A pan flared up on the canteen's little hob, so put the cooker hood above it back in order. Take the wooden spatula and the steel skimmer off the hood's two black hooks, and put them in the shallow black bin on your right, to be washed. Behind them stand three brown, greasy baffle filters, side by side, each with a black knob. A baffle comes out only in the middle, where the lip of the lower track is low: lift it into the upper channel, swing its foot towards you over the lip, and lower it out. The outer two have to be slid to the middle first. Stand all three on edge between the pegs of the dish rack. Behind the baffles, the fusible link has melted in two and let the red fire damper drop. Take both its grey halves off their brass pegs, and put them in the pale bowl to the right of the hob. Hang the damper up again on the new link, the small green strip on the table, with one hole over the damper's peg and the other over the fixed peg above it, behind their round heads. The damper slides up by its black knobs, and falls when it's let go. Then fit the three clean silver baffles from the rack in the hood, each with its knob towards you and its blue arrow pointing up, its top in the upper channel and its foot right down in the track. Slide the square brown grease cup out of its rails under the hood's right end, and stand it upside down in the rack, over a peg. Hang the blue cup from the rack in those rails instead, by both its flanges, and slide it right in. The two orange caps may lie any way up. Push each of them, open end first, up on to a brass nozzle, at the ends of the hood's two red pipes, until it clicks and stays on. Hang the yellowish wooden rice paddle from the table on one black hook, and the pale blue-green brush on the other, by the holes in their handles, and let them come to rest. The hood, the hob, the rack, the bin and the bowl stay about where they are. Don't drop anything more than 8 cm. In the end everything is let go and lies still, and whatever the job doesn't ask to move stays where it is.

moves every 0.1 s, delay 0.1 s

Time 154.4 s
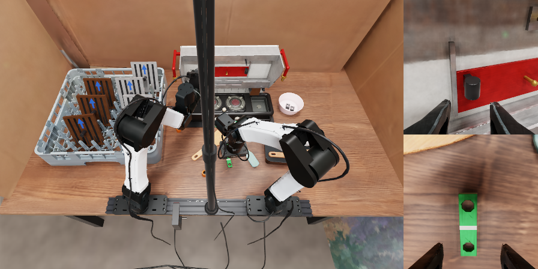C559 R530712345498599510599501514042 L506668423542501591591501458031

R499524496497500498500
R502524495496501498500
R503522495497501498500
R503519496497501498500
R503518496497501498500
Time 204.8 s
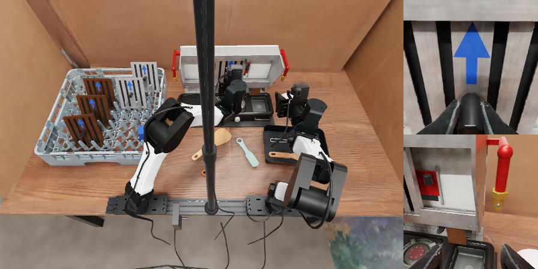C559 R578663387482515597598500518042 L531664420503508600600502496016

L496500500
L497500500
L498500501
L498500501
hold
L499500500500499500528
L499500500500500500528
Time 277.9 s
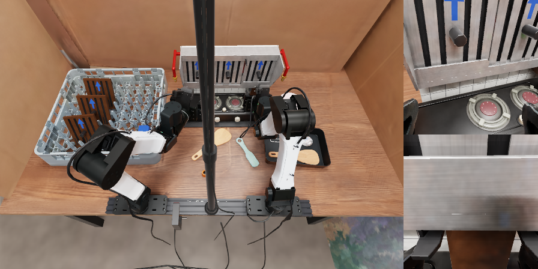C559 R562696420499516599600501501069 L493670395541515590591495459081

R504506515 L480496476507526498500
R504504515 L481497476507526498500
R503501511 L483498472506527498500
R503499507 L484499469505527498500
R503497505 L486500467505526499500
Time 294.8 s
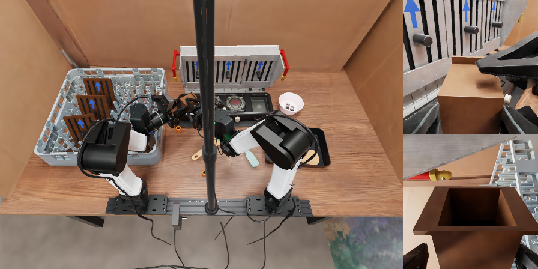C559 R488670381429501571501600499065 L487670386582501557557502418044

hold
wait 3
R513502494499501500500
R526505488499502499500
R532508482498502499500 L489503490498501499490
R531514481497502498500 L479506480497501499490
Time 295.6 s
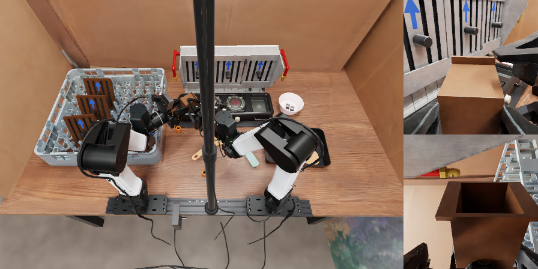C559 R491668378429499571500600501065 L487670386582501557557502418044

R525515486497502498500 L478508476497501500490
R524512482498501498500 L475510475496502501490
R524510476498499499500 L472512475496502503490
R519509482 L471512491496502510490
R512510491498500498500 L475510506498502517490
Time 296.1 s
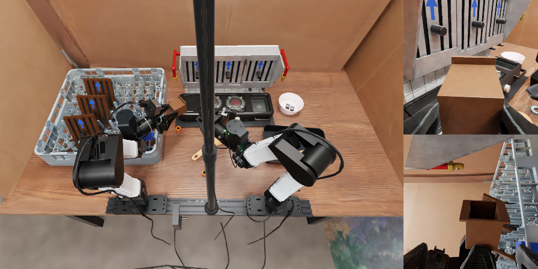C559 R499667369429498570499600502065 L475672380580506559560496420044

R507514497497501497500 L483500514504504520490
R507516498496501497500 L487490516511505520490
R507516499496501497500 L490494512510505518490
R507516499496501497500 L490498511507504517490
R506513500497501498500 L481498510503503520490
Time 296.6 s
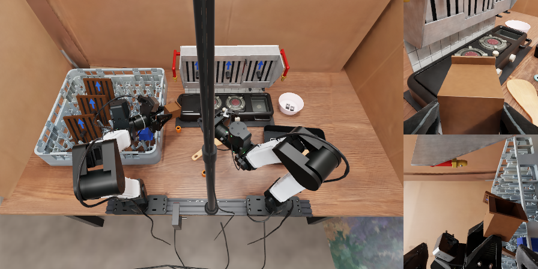C559 R500667367428498570499600502065 L470678382579527555557497418044

R504509501 L472498509500502524490
R502506501 L468494510501504527490
R501504501 L469492509502507529490
R501504501 L469495509501509528490
R500503501 L467498510499510528490
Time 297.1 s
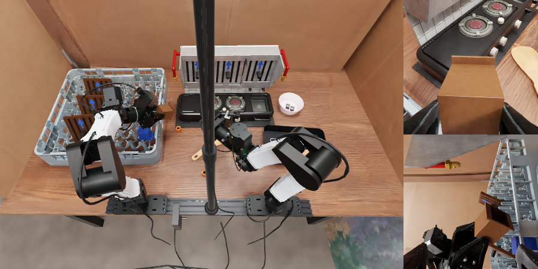C559 R501669367429500570500600501065 L463677382572550547555499417044

R500502501 L465501511497509527490
L463503512495509527490
L466505512493509526490
L468506513492510526490
L467508511491510526490
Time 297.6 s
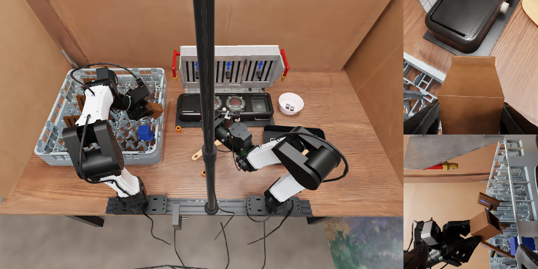C559 R501670367429500571500600500065 L452676384554577533544507411044

L466509509489509525490
L466509507488509525490
L466509506488509525490
L467509505488510525490
L468508503487510524490
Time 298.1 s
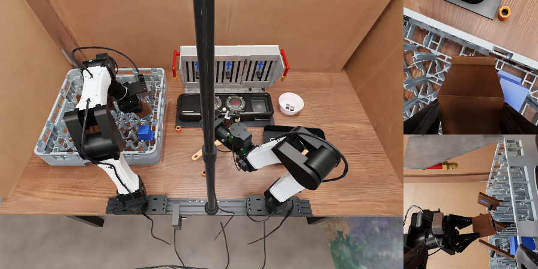C559 R501670367429500570500600500065 L440678387529594517534506406044

L471509502487510523490
L472510501487511523490
L480524498488509517490
L486536496490507511490
L491536493491505506490
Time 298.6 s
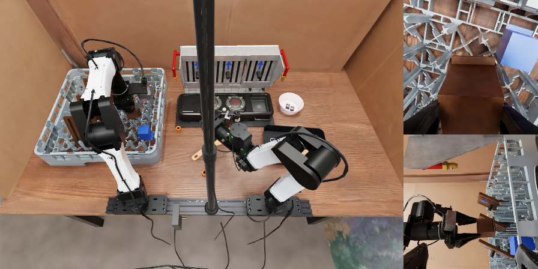C559 R501670367429500570500600500065 L431681387504600503524502403044

L496541490491504503490
L499540492493503501490
L500535492493503500490
L501531491493503500490
L501529493494503500490
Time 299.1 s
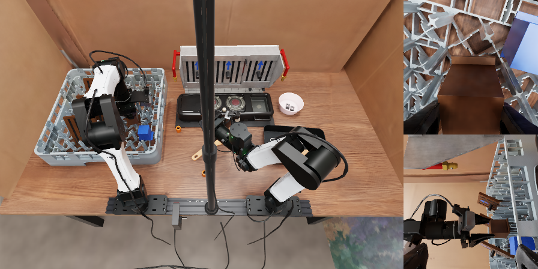C559 R501670367429500570500600500065 L429692387500600502523502403044

L502528492493503499490
L502525491493502499490
L501524494494502499490
L501523496495502499490
L501523498496502500490
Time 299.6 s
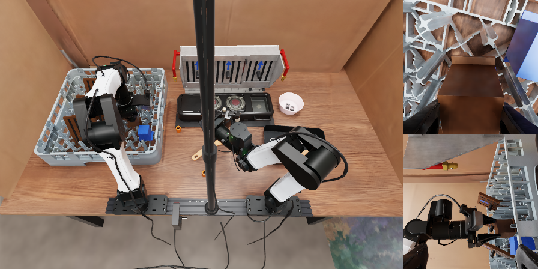C559 R501670367429500570500600500065 L429696387499600502523502403044

L501523497495502500490
L501522496495502499490
L501519494494502499490
L501517492494502499490
L501516492494502499490
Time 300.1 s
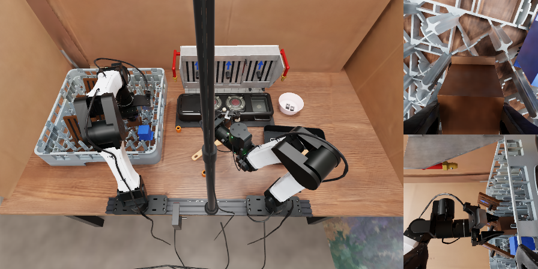C559 R501670367429500570500600500065 L429698389499600504523505403044

L501516492494502499490
L501516493494502499490
L501513494495501499490
L500508496497501500490
L500503498
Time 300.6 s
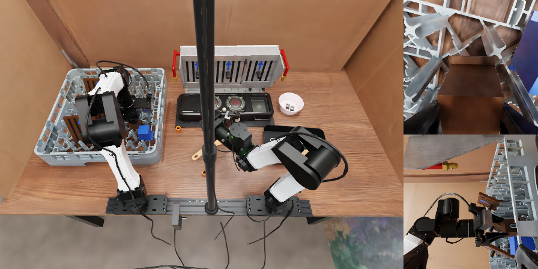C559 R501670367429500570500600500065 L429702387500600500522500402044

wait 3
L501497499
L502493498502499500490
L502496498501499500490
L502499497500500500490
L502497500
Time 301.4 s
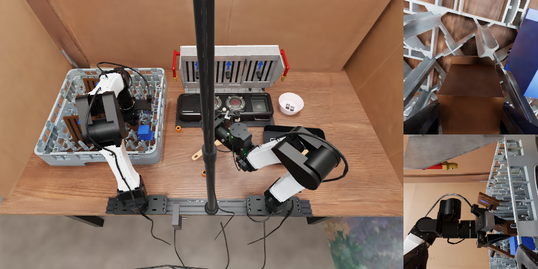C559 R501670367429500570500600500065 L429703386500600498521498402044

L502497500
L501496501
L501496501
L501496501
L501496501
L501497501
L501497501
L501497500
L501497500
L501497500
L501497500
L500497500
L500497501
L500497501
hold
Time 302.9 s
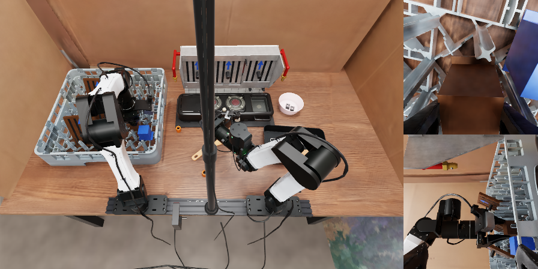C559 R501670367429500570500600500065 L429703386499600498521499402044

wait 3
L496497504
L492496506502499500490
L489494510503498500490
L490494511503498500490
L493496509
L497500505501500500490
L500502502
L502503500499501499490
L502504499
L501504499
L501503499
L501503499
L501504499
L501503499
L501503499
L501503499
L501503499
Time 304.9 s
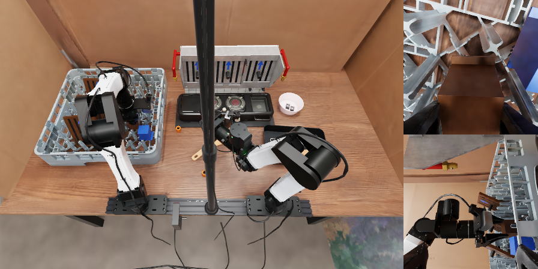C559 R501670367429500570500600500065 L429702387499600500521500402044

L500503499
L500503499
L500503500
L500503500
L500502500
L500502500
L500502500
L500502500
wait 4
L501506495498500500490
L502512491496500499490
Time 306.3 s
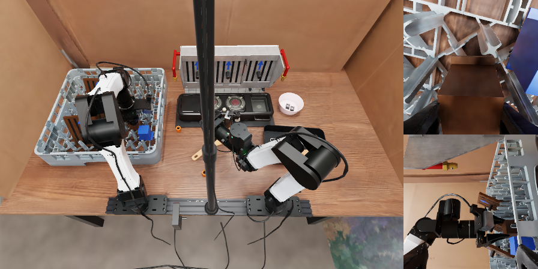C559 R501670367429500570500600500065 L429702387500600499521499402044

L502511491496500500490
L501509493497500500490
L501509493497500500527
L501509493497500500527
L501506495497500500516
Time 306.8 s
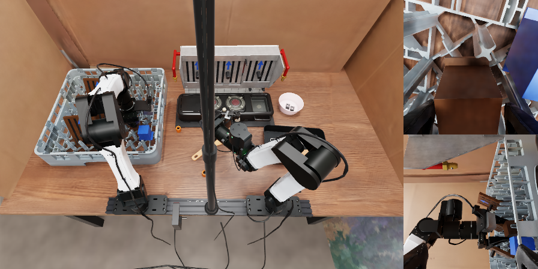C559 R501670367429500570500600500065 L429704385500600497521498402061

L500502497
L500502498
L500501498
L499485502501500501500
L498468506503500501500
L506458506504503500500
L513454506506505498500
L518464500506509498500
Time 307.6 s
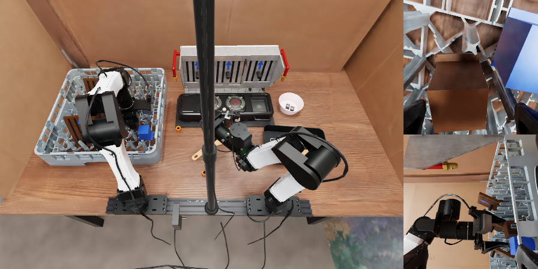C559 R501670367429500570500600500065 L430701383501600493520492402069

L518470495507510498500
L516477491507510498500
L515484486504509497500
L511488488503507497500
L510487491503507498500
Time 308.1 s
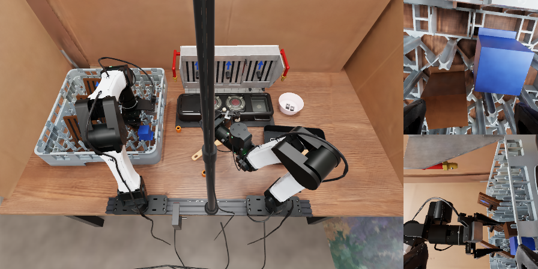C559 R501670367429500570500600500065 L436696379503600494509493401069

L509485491504506499500
L509483492505506499500
L508483493505506499500
L507484493505506499500
L508485492505506500500
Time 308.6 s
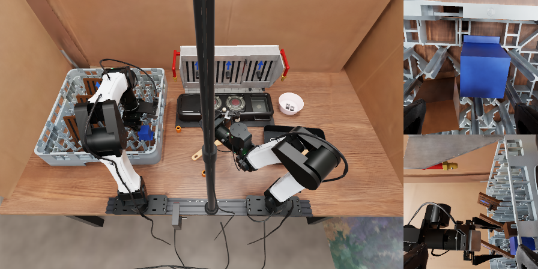C559 R501670367429500570500600500065 L439694376503600494501494400069

L507486493504505500500
L505486496504504500500
L502488498504502500500
L501489498504501500500
L501489499504501500500
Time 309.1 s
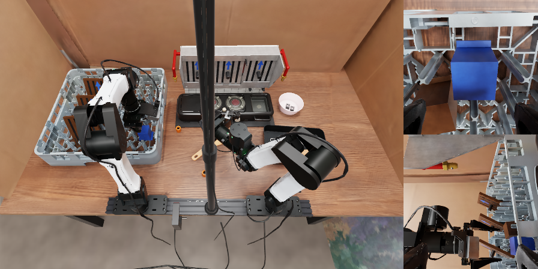C559 R501670367429500570500600500065 L440693374503600495497495400069

L501488500504501500500
L501490500503501499500
L501494500
L501497501
L501498502
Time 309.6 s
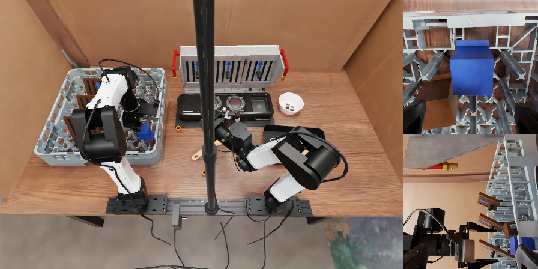C559 R501670367429500570500600500065 L441691373503600497495497400069

L500498502
L500498501
L500498502
L499498502
L499498502
L499498502
L499498502
L500498502
L500498502
L500499502
hold
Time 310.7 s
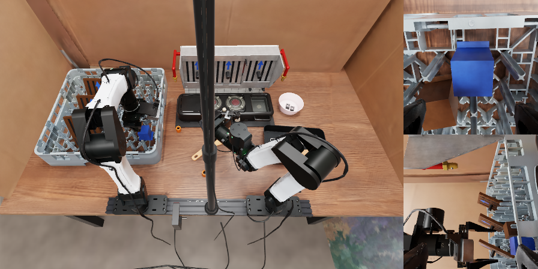C559 R501670367429500570500600500065 L441691374504600497495497400069

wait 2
L498510500499497503500
L497520500498495505500
L498526497496494505500
L499531490493494505500
L499533488493495504500
L498533488493496503500
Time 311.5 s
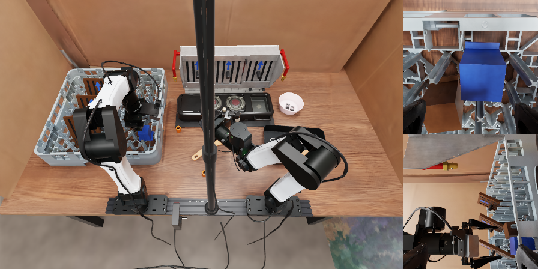C559 R501670367429500570500600500065 L441693376502600501499501400069

L498528488492497503500
L498526488492498502500
L498526489493498502500
L499528489493498502500
L499526488493498502500
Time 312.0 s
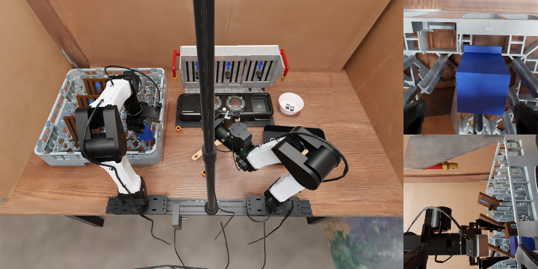C559 R501670367429500570500600500065 L441698376501600501500501400069

L500525487493499501500
L502525487494500500500
L503524487494500500500
L502521487494500500500
L502517489494500500500
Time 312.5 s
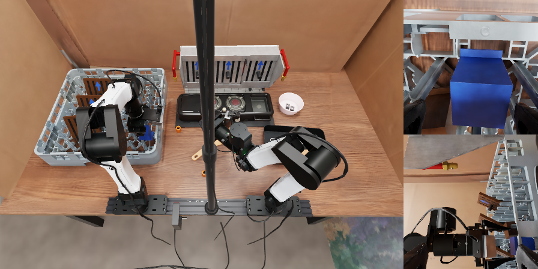C559 R501670367429500570500600500065 L441701375501600500501500400069

L502516490494500500500
L502516490494500500500
L502516490494500500500
L502514491495500500500
L501509494496500500500
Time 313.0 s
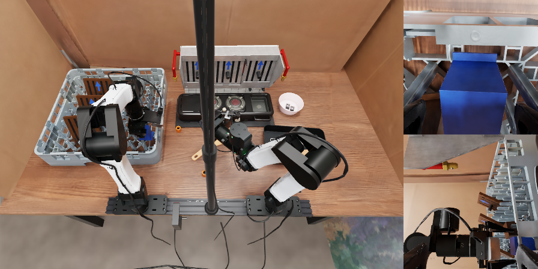C559 R501670367429500570500600500065 L442703374502600498500498400069

L500504497
L499502499
hold
hold
L499500499500500501461
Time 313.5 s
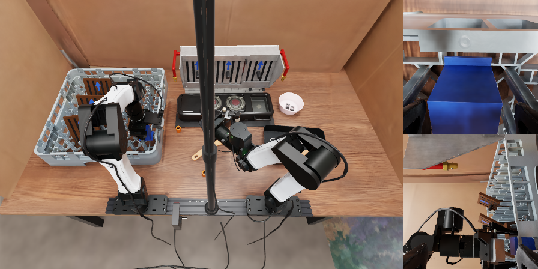C559 R501670367429500570500600500065 L442705372502600495500495400069

L499500500500500501461
L499500500500500501482
L499500500500500501487
L499500500500500501487
L499500500500500500487
L499485503502499500490
L499470505504499501490
L499463509506499501490
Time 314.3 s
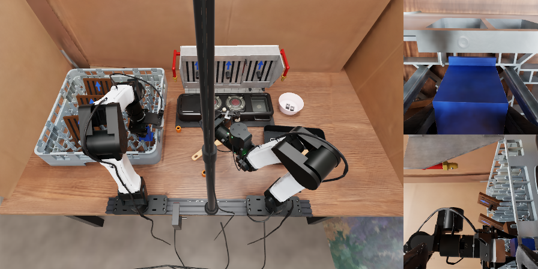C559 R501670367429500570500600500065 L442705371501600493500493400044

L498452514508500501490
L499446513509500501490
L500441513509499499490
L501440512510499497490
L507454514510496490490
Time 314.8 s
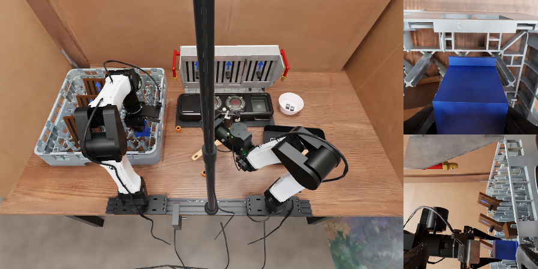C559 R501670367429500570500600500065 L442693371501600491500491400044

L514468516509493484490
L521477514510491479490
L525481512511490476490
L527480513513489475490
L528478511514488475490
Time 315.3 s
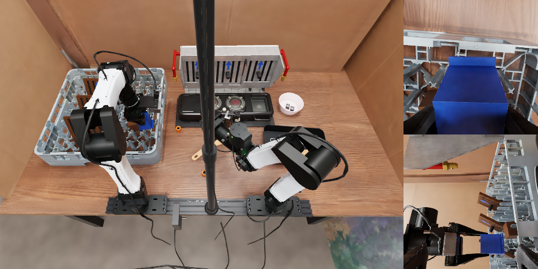C559 R501670367429500570500600500065 L446684374516599497506496400044

L529475509515488475490
L528474508515487475490
L527472506515487475490
L526471505515487475490
L527470504515488476490
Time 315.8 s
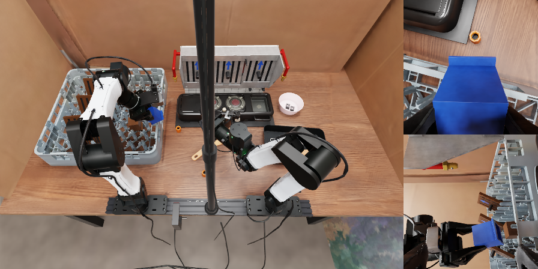C559 R501670367429500570500600500065 L455679379541589520522511403044

L528470503515489476490
L529470502514491476490
L530471501513492475490
L528473501512492475490
L528475499511493475490
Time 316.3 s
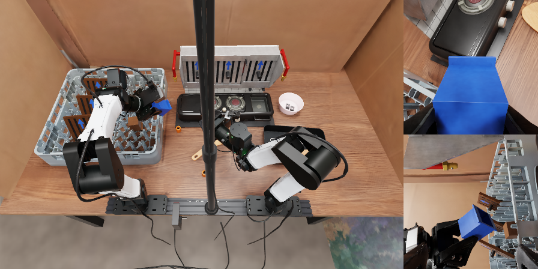C559 R501670367429500570500600500065 L462672383555572543539523411044

L527477500510494475490
L527480501509495474490
L527488504506496473490
L527496505503497473490
L527502507501498473490
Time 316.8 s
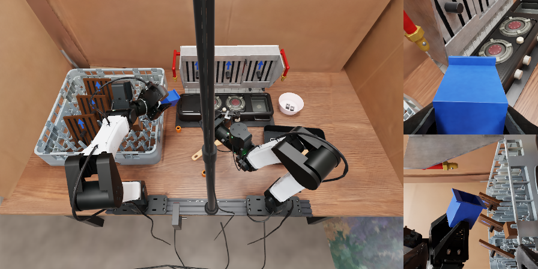C559 R501670367429500570500600500065 L472666389567540563555530422044

L526508509499498473490
L529516504495503472490
L531520498492507472490
R488499508500500500517 L529515486491510474490
R478497514500501500517 L525509477491511476490
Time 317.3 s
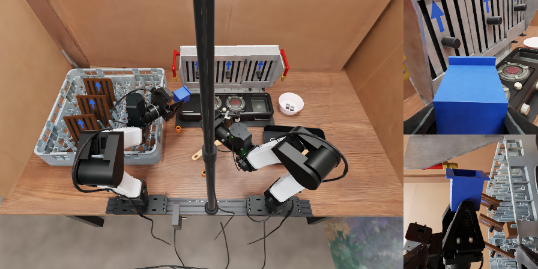C559 R501670367429500570500600500065 L482667393575512565562520424044

R479497513500501500508 L517502480493509483490
R481500512 L510502488492506490490
R482504512 L505500495495504495490
R483506510 L503496497499503497490
R485505508 L503496497500503499490
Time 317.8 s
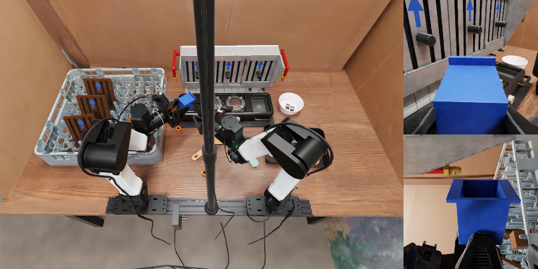C559 R494668375430499571499600501081 L487670387581501558558501419044

R486504506 L502497497
R487503506 L502496497
R488504504 L502496498
R491504502 L501496499
R492505502 L500496500
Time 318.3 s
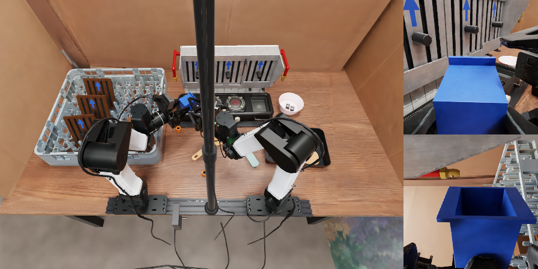C559 R491668378430499571499600501081 L488671386582501557557500418044

R492505504 L500496501
R493506505 L499495501
R494506505 L499495501
R496505503 L499495501
R496504501 L499496501
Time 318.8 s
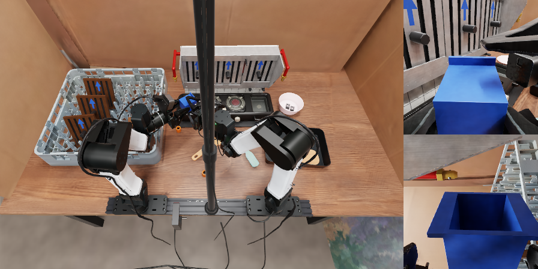C559 R489669381430499571499600501081 L488671386583501556556500417044

R496505499 L500497502
R497505499 L500497501
R497505499 L500497501
R497505499 L499497502
R498504500 L499498502
R499502500 L500499502
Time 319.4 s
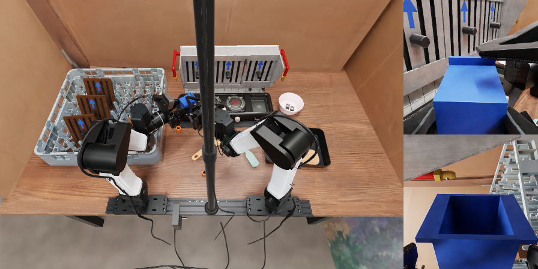C559 R488669381430500571500600500081 L488670386583501556556501417044

hold
hold
hold
hold
hold
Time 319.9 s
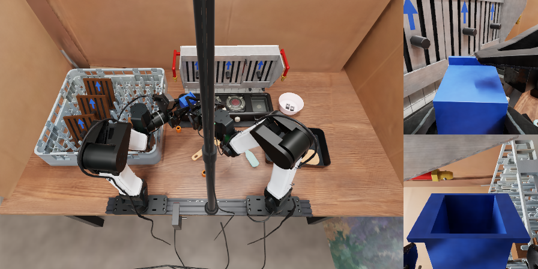C559 R488670381430500571500600500081 L488669386583500556556501417044

hold
hold
R497499499
R495498498
R496497499
R498498500
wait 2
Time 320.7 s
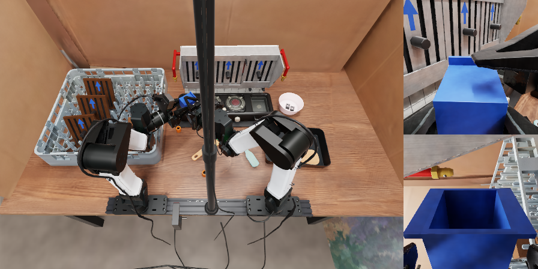C559 R487669381430500571500600500081 L488669386583500556556501417044

hold
hold
R500500499500499500460
R500499499500499500460
R500500499500499500470
R500499499500499500486
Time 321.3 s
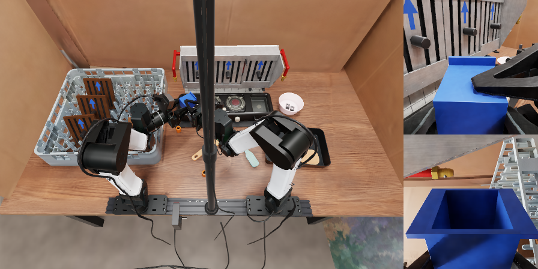C559 R487669381430501571500600500044 L488670386583500556556501417044

R500499499500499500487
R500499499500500500487
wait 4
L500500499500500500523
L500500500500500500523
R500498499 L500500500500500500514
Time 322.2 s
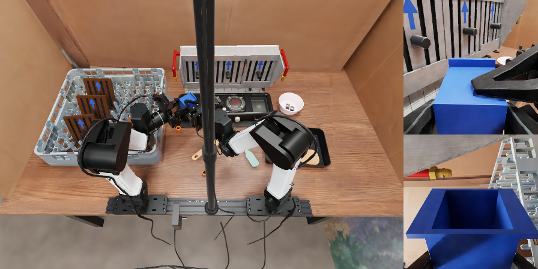C559 R487670381430502571501600499044 L488670386583500556556501417058

R500497499
R500497499
R500497500
R500497500
R500497500
R501497500 L487497493501499500500
R501497500 L474495486502498500500
R500498500 L477495485
R513500492 L480505479498496499500
